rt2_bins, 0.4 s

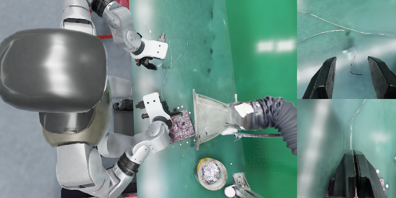R 204 18 27, 20 66 -73, 90 16 40, 1. L 191 156 37, 54 -17 -83, -31 -95 0, 39. Camera 147 -83 741, 1 16 -99, 100 -5 0

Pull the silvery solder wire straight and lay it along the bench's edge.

0 128 128 128 128 128 128 255 127 125 125 128 130 137 138
